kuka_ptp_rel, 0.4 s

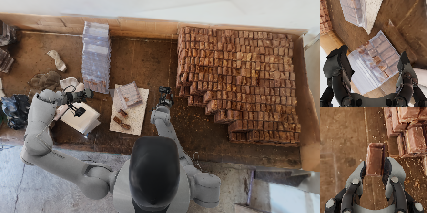R joints -67 -103 59 -95 -119 32 73, 513 -47 59, 75 -16 -64, -13 -99 9, 32. L joints 130 29 -96 -69 97 18 62, 446 447 141, 31 -62 -72, -32 64 -70, 86. Camera 143 -26 1290, 23 2 -97, 8 -100 0

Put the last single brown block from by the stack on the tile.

R: PTP_REL {A1 -1.09, A2 6.47, A3 -2.70, A4 -6.78, A5 11.99, A6 -10.82, A7 -1.47}
R: GRIP(0.0)
L: GRIP(86.3)
